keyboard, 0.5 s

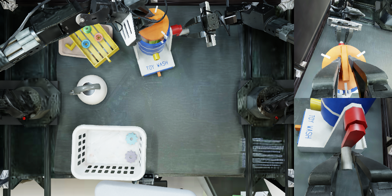R 146 763 259, -86 50 -11, -24 -22 95, 17. L 20 581 236, 80 57 19, 28 -8 -96, 12. Camera 870, 1 100 1, 100 -1 0

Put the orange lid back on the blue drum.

R> x17 L> f12 k1 x12
